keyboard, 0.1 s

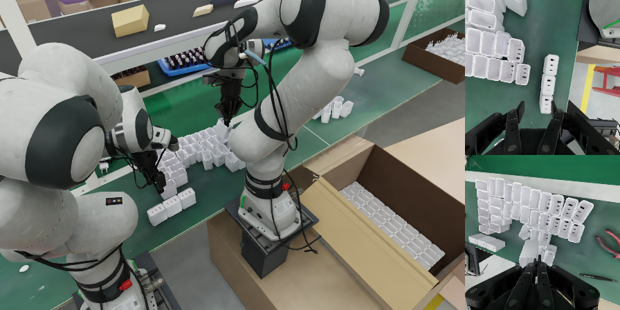R -19 733 895, -11 95 -31, 66 30 69, 3. L -247 777 632, 9 99 -7, 68 -11 -73, 56. Camera 901, 0 71 71, 100 0 0

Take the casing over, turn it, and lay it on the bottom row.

R> a6 r4 s5 k1 q2 j3 x3 L> d1 r6 w8 i1 q1 l4
